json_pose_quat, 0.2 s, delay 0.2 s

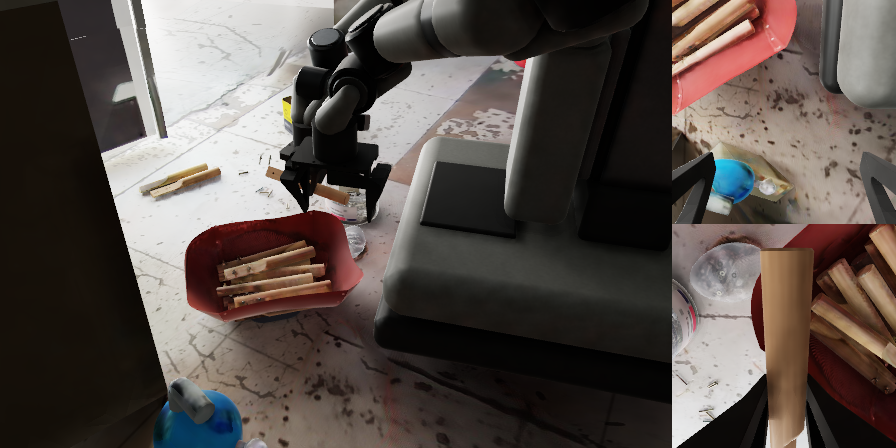R 367 -7 176, 0 -2 -100, 25 97 -2, 20. L 260 216 296, -1 -2 -100, -100 3 1, 89. Camera 90 859 762, 21 -78 -59, -97 -25 -1
{"right": {"position": [0.367, -0.007, 0.176], "rotation": [0.001, -0.128, -0.992, 0.008], "gripper": 0.020}, "left": {"position": [0.260, 0.216, 0.296], "rotation": [0.014, 0.697, -0.717, 0.004], "gripper": 0.089}}

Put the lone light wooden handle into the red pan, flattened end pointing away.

{"right": {"position": [0.379, 0.099, 0.144], "rotation": [-0.001, -0.137, -0.991, -0.001], "gripper": 0.000}, "left": {"rotation": [0.014, 0.697, -0.717, 0.003]}}
